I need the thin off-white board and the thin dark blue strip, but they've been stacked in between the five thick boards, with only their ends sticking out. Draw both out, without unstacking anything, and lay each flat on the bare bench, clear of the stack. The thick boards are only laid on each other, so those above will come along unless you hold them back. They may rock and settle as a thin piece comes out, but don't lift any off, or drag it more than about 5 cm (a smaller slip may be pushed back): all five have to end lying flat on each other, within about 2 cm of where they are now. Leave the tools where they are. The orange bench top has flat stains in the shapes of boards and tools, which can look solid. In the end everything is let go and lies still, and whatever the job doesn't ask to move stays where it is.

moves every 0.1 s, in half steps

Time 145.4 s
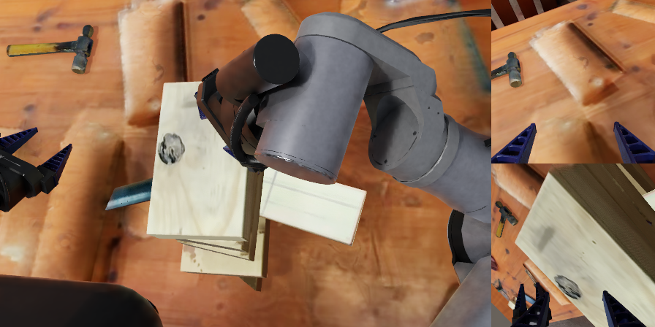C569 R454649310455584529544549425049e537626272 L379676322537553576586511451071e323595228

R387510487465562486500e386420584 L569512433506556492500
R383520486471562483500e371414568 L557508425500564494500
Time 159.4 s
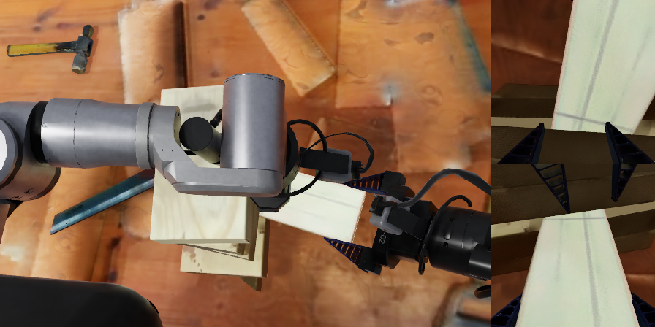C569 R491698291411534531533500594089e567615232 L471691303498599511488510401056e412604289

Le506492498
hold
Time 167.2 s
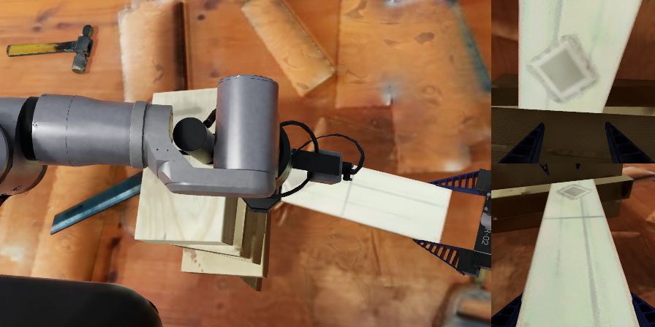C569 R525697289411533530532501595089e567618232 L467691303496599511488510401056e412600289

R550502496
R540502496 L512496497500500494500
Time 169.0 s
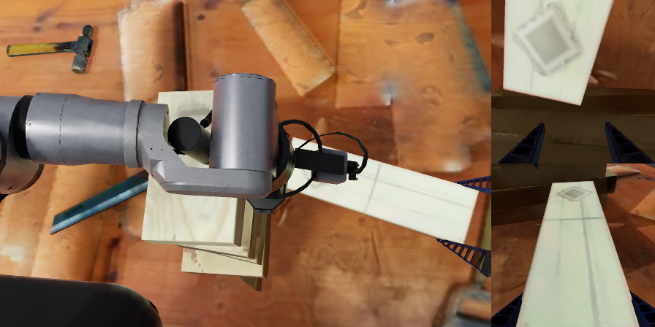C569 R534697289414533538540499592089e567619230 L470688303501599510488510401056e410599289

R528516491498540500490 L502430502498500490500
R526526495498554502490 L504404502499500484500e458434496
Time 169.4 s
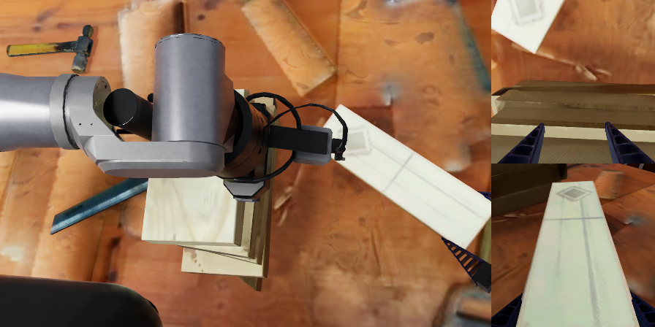C569 R539706289430533564567499574089e568619222 L470668303515599508489510401056e398588289

R498570496500516502490 L444422505493502478500
R500560494 L412444506491500478500
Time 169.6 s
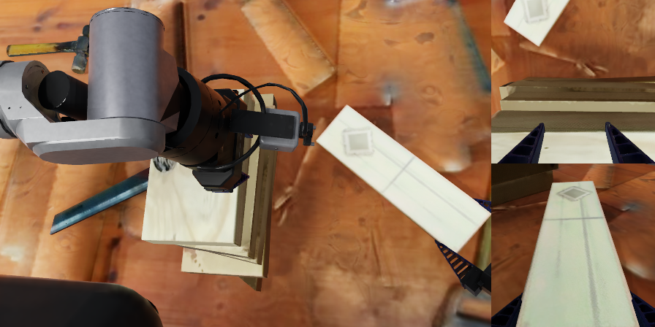C569 R539713288433532567570500571089e567625222 L463660304523597506489508401056e386586288

R504542500 L380470506489498480500
R502532498 L366482506491498480500
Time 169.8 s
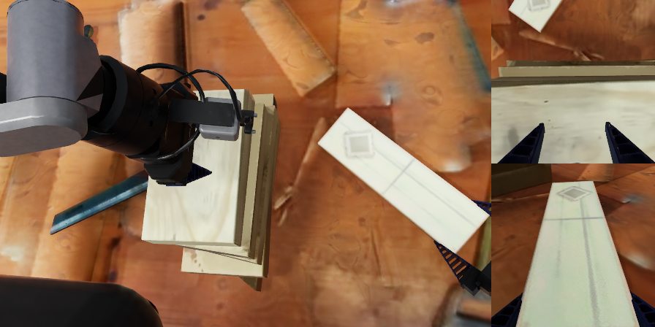C569 R539717288433532567570500571089e566630223 L449657305530595502490506401056e369586285

R502520498 L364502506491498482500
R502514496 L370516506493496482500
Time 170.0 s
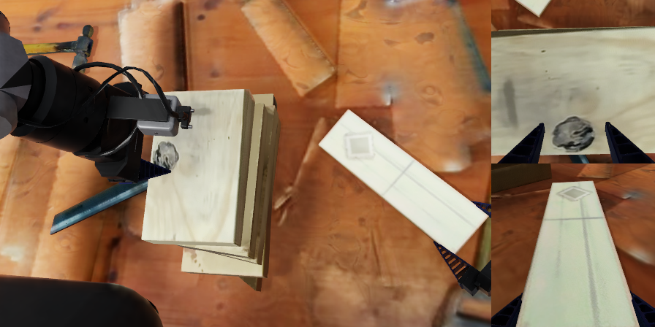C569 R539718288433532567571500571089e565631223 L435657306537593500491504400056e353589278

R500510496498500500515 L394542503493496480500
R498508498498500500515 L414562502491496478500
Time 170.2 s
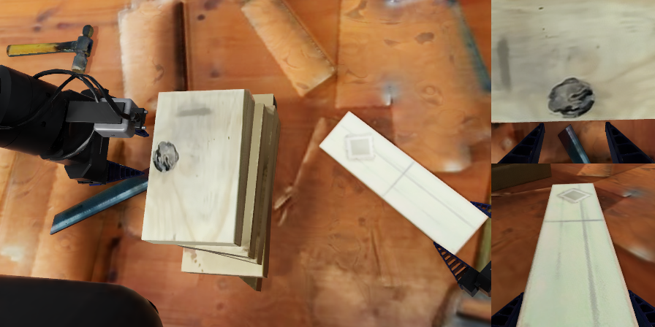C569 R539719288433532567571500571096e565632223 L425662307544590499492503400056e343592271

R500504498498500500512 L448560498491496484500
L476552499496496490500
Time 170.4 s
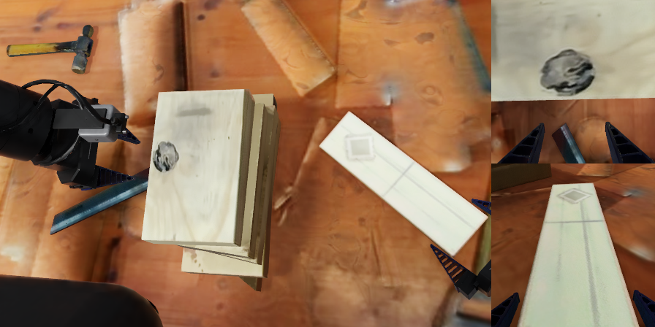C569 R539719288433532567571500571102e565632223 L421668307549587497493501400056e339595268

L494526498498500494500
L496510496
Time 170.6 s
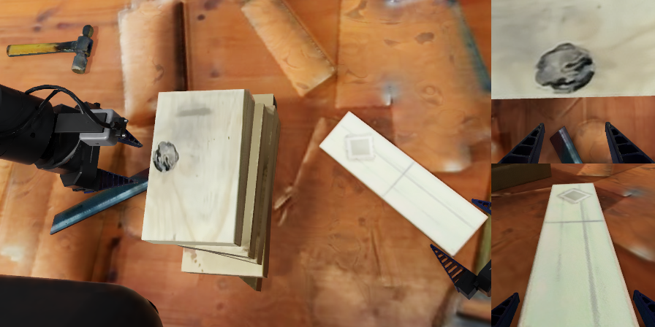C569 R539719288433532567571500571102e565632223 L421670307550586497493500400056e338596267

hold
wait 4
R504478496 L508504498
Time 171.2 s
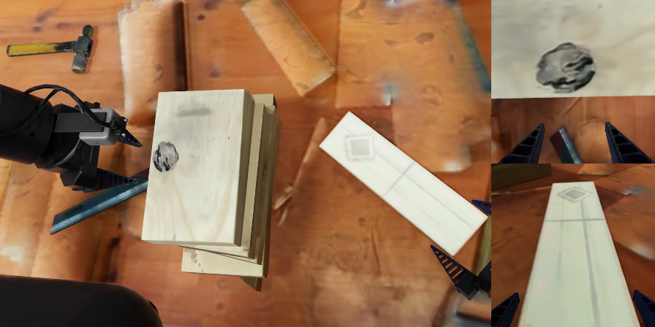C569 R539719288433533566571501571102e565631223 L421670307550586497493500400056e338596268

R508454492 L518506497
R510424490 L526506497
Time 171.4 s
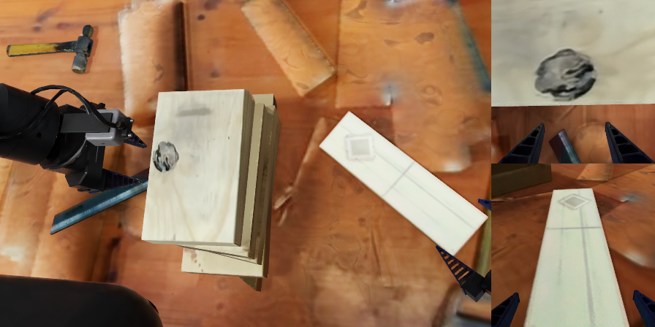C569 R541712287433533566571500571102e567625222 L423671306550586497494500400056e339596269

R508406490 L528504499
R504418494 L524502499
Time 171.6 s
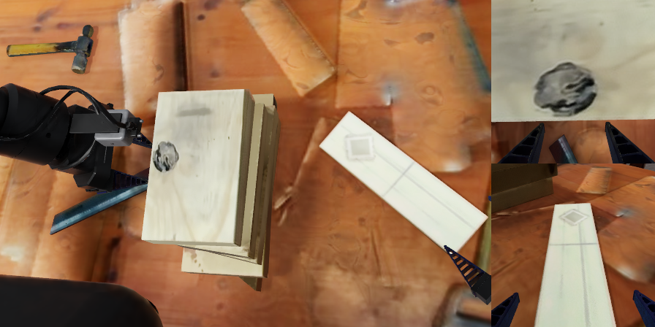C569 R542703286433533567571500571102e569615220 L425671306550586496493500400056e340597270

R498438494 L520500499
R496468496 L518498499
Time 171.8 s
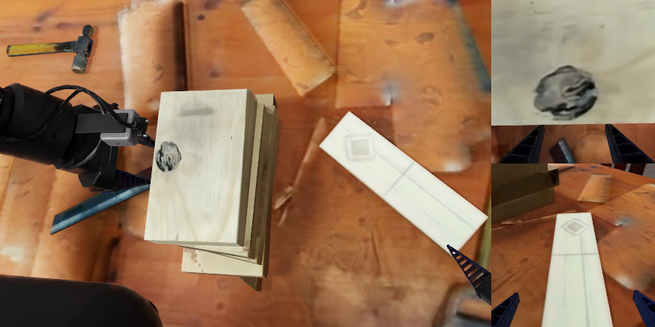C569 R542698285433533566570500571102e569610219 L427671306550587496493500400056e341597271

R498490500 L520498497
L504498500
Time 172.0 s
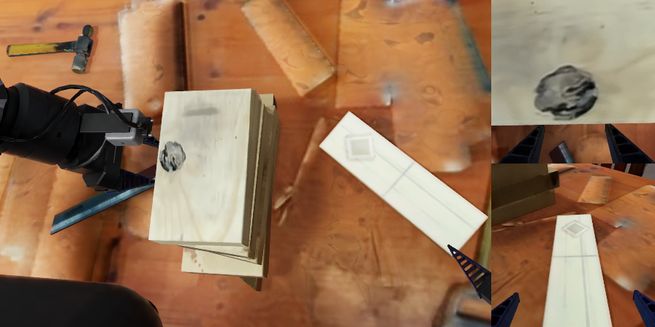C569 R542697285433533566570500571102e569609219 L428671306550586496493500400056e342597272

L488498501
L460492502500498500540
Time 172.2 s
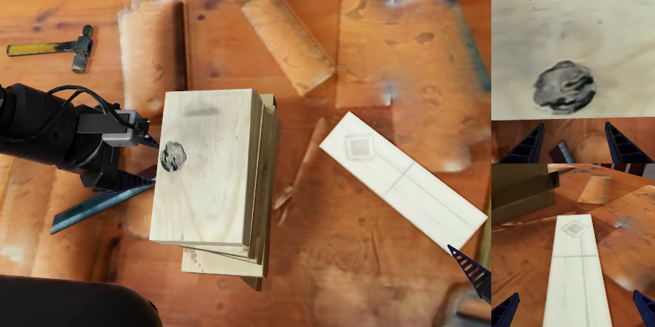C569 R542697285433533566570500571102e569609219 L426671306550586496493500400063e341596271

L440484505500498500540
L432464505500500500534
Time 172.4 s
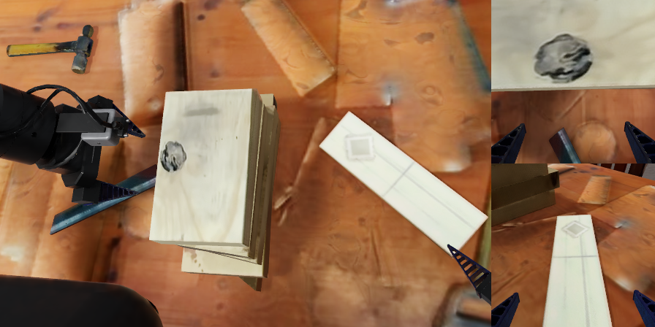C569 R542697285433533566570500571102e569609219 L420668306550586496493499400094e338595267

L430446507500498500514
L442448509502498500505
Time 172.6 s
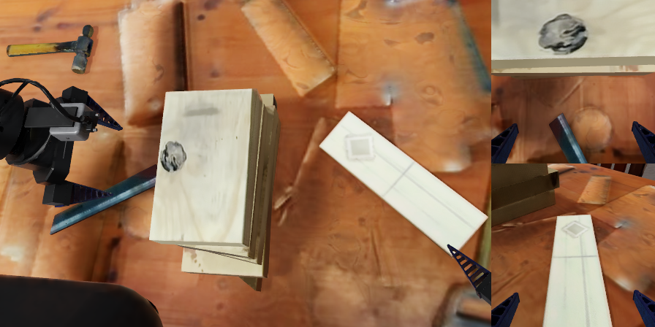C569 R542697285433533567571500571102e569609219 L413663307550586496493499400103e335593262

L454456508
L476476503
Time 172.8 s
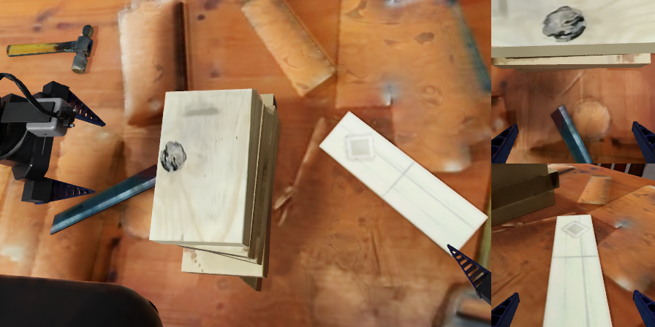C569 R542697285433533567571500571102e569609219 L409659307550586496493500400103e334592260

L492490504
hold
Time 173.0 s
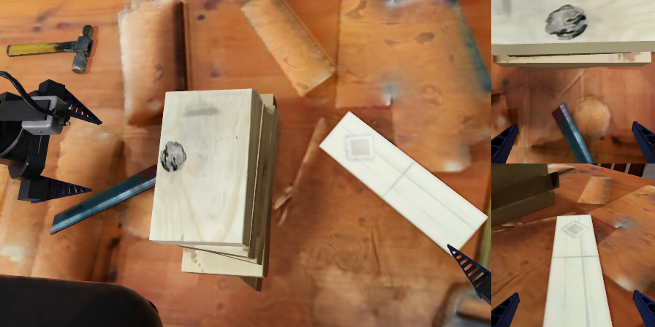C569 R542697285433533567571500571102e569610219 L408659307550586496493500400103e334592259

hold
hold
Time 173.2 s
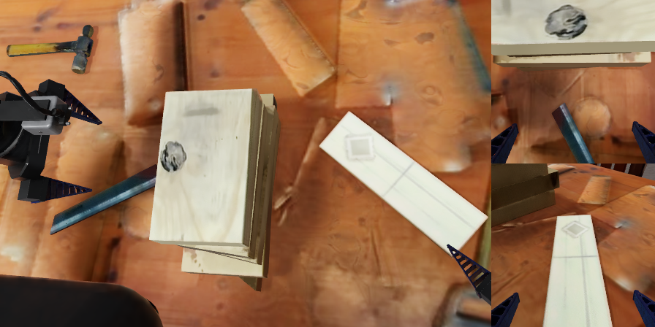C569 R542697285433533567571500571102e569610219 L408659307550586496493500400103e334591259

hold
hold
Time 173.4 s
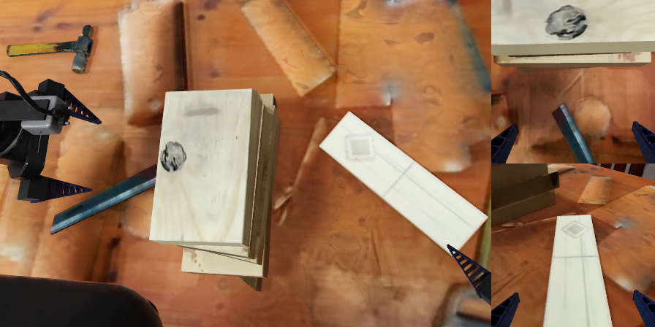C569 R542697285433533567571500571102e569610219 L408659307550586497493500400103e334591259

hold
hold
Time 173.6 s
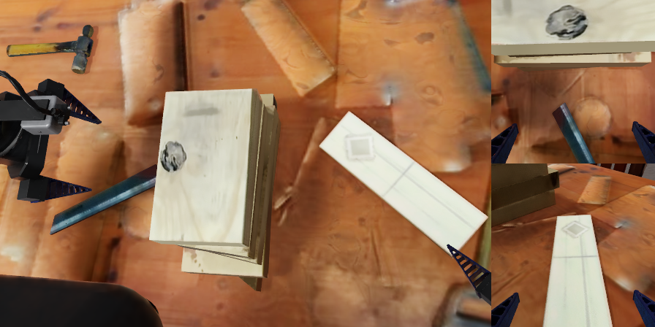C569 R542697285433533567571500571102e569610219 L408658307550586497493500400103e334591259

hold
hold
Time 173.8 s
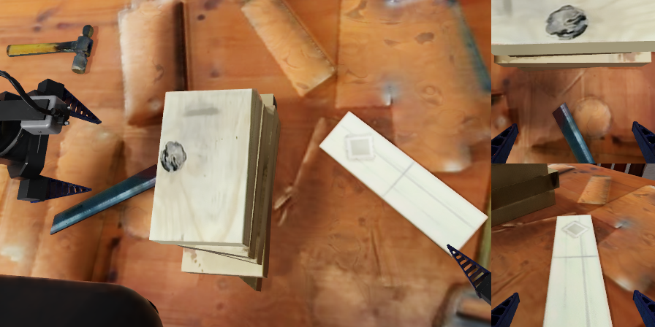C569 R542697285433533567571500571102e569610219 L408658307550586497493500400103e334591259

hold
hold
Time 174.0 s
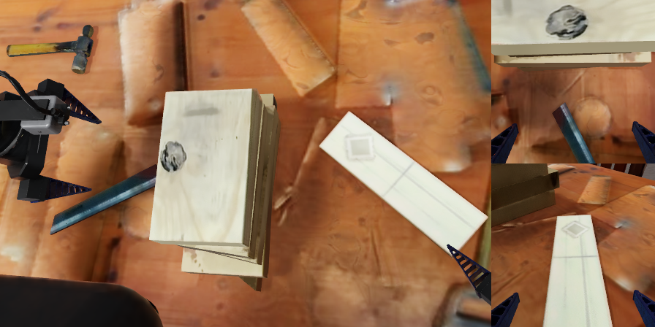C569 R542697285433533567571500571102e569610219 L408658307550586497493500400103e334591259

done
